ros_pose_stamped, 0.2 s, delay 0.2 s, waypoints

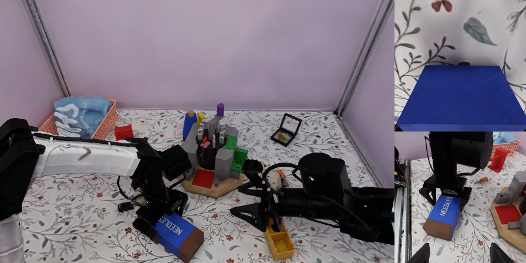R 171 -74 186, 31 86 -39, 94 -34 -1, 61. L 189 101 41, -12 -18 -98, 82 -58 0, 94. Camera -171 12 679, 76 2 -65, 2 -100 0
right_pose: {position: {x: 0.1706, y: -0.0742, z: 0.1856}, orientation: {x: -0.686, y: -0.476, z: -0.448, w: 0.319}}
right_gripper: {position: 0.0612}
left_pose: {position: {x: 0.1889, y: 0.1008, z: 0.0408}, orientation: {x: 0.883, y: 0.457, z: -0.094, w: 0.051}}
left_gripper: {position: 0.0939}

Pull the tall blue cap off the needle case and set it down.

right_pose: {position: {x: 0.1708, y: -0.0743, z: 0.1853}, orientation: {x: -0.688, y: -0.476, z: -0.445, w: 0.318}}
right_gripper: {position: 0.0848}
left_pose: {position: {x: 0.1890, y: 0.1010, z: 0.0413}, orientation: {x: 0.883, y: 0.458, z: -0.091, w: 0.049}}
left_gripper: {position: 0.0377}
